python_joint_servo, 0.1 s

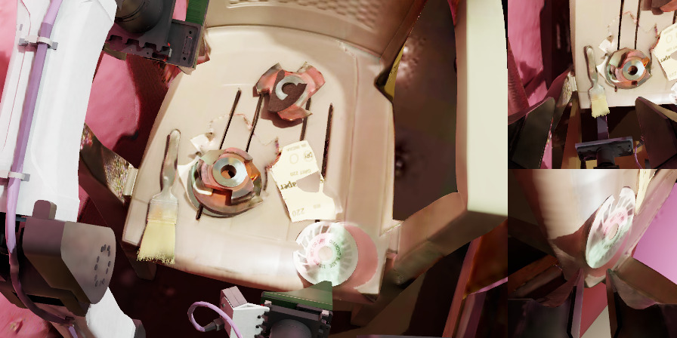R joints 92 88 21 -38 52 17, 126 -95 25, 80 -13 -59, 59 -7 81, 23. L joints -3 104 116 -79 3 6, 374 154 262, 39 -8 -92, -18 -98 0, 87. Camera 13 1 801, 37 3 -93, 7 -100 0
right.servo_j([1.603, 1.529, 0.368, -0.665, 0.912, 0.290])
right.gripper.move(0.023)
left.servo_j([-0.058, 1.816, 2.032, -1.378, 0.050, 0.111])
left.gripper.move(0.087)

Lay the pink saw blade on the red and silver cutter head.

right.servo_j([1.639, 1.604, 0.351, -0.621, 0.965, 0.362])
left.servo_j([-0.061, 1.814, 2.043, -1.387, 0.049, 0.108])
